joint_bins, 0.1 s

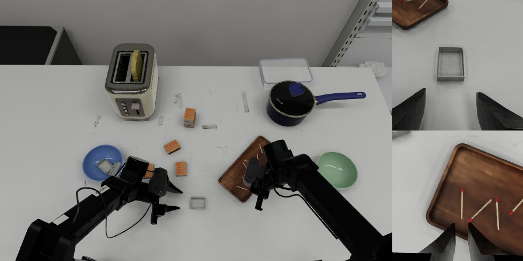R joints 20 89 63 -53 -17 -48, 271 -160 49, 12 34 -93, 94 -34 0, 12. L joints -22 85 41 -19 49 59, 229 79 39, -3 -81 -58, -100 2 2, 50. Camera -14 23 902, 50 0 -87, 0 -100 1

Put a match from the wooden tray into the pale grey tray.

131 133 127 134 129 131 32 121 133 127 140 124 119 149
